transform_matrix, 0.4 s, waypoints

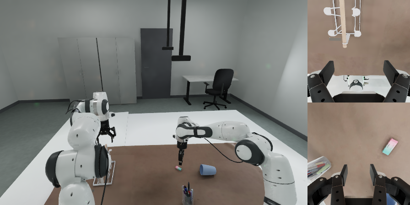R 527 -93 126, -28 7 -96, 89 -36 -29, 49. L 513 436 337, -15 -3 -99, 5 -100 3, 88. Camera -411 180 976, 93 -7 -36, -7 -100 0
right matrix: 0.362 0.890 -0.279 0.527 0.932 -0.356 0.072 -0.093 -0.035 -0.286 -0.958 0.126; gripper: 0.049
left matrix: 0.987 0.051 -0.151 0.513 0.046 -0.998 -0.035 0.436 -0.152 0.027 -0.988 0.337; gripper: 0.088

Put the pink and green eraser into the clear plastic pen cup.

right matrix: 0.681 0.706 -0.196 0.606 0.685 -0.708 -0.170 -0.088 -0.259 -0.019 -0.966 0.048
